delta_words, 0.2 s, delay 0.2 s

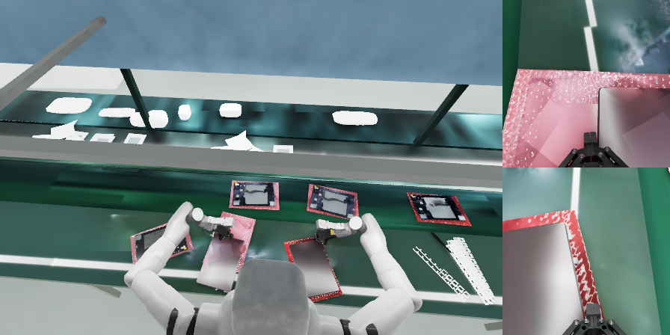R 336 1172 487, -65 76 8, 4 -7 100, 0. L -97 1171 499, 65 76 -4, -16 8 -98, 0. Camera 1188, 1 77 63, 100 -1 0

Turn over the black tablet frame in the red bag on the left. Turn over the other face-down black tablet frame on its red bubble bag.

R left 4 down 3 near 21 tipnear 5 cw 6 tipleft 1 L left 5 near 14 tipaway 0
